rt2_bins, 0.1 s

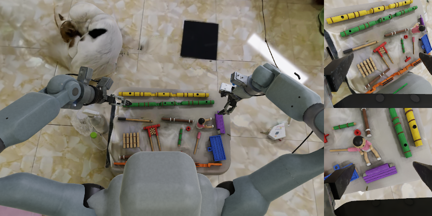R 432 -280 155, -1 37 -93, 96 -27 -12, 95. L 405 153 278, 18 -50 -85, -35 -84 42, 101. Camera -4 -2 1285, 35 -1 -94, -1 -100 0

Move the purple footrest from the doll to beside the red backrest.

0 122 122 109 122 121 144 29 128 128 128 128 128 128 0
